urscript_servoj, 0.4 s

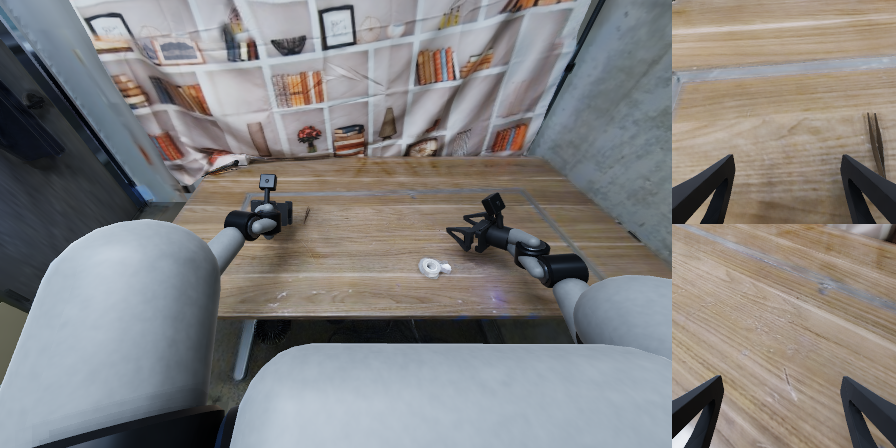R joints 20 38 21 -117 20 19 -45, 540 -291 71, 76 53 -38, 58 -81 4, 76. L joints -8 39 -16 -104 46 30 19, 622 246 59, 84 -2 -54, -4 -100 -2, 71. Torso joints 708. Base. Camera 65 58 560, 70 1 -71, 0 -100 0
servoj([0.3494, 0.6676, 0.3696, -2.0498, 0.3540, 0.3344, -0.7839]) # right
rq_move(38) # right
servoj([-0.1407, 0.6787, -0.2852, -1.8229, 0.7950, 0.5226, 0.3375]) # left
rq_move(55) # left
set_torso([0.708])
set_base([0.000, 0.000, 0.0000])

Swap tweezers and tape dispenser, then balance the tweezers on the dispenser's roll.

servoj([0.3933, 0.8116, 0.4202, -2.0375, 0.3756, 0.2340, -1.0251]) # right
rq_move(68) # right
servoj([-0.1629, 0.5593, -0.2190, -1.8359, 0.7783, 0.8141, 0.3369]) # left
rq_move(98) # left
set_base([0.000, 0.000, 0.0003])
